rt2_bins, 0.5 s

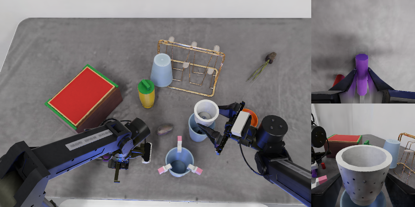R 304 -130 163, 49 86 -14, 87 -49 0, 62. L 208 143 20, 2 17 -99, -100 6 -2, 18. Camera 1 -6 864, 44 3 -90, 2 -100 -3

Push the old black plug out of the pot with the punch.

0 128 128 128 128 128 128 198 130 127 128 128 128 128 255
